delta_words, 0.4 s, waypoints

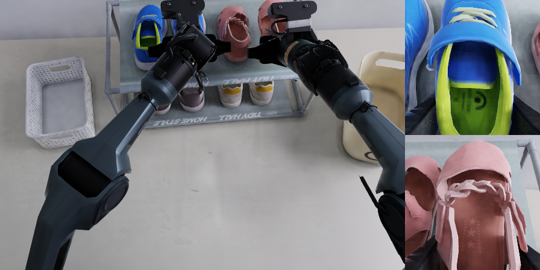R 160 612 503, -9 66 74, 99 2 10, 57. L -31 637 509, -6 77 63, 100 1 8, 57. Camera 855, 0 90 43, 100 0 0

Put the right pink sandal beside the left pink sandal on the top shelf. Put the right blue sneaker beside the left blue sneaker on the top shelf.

R left 4 down 17 away 18 tipnear 3 tipright 1 close 39 L right 1 up 2 away 4 cw 1 close 41
